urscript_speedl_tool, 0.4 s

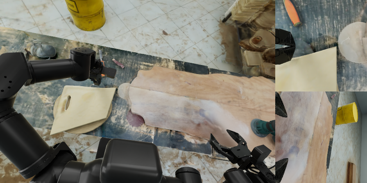R 488 677 52, -18 56 81, 98 1 21, 95. L -177 814 357, 0 100 1, -22 1 -98, 0. Camera 869, 9 93 35, 100 -10 0

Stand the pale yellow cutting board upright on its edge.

speedl(in_tool([0.000, 0.000, 0.000, 0.00, 0.00, 0.00]), a=5) # right
rq_move(0) # right
speedl(in_tool([0.003, 0.044, 0.025, 0.00, 0.00, 0.00]), a=5) # left
rq_move(255) # left
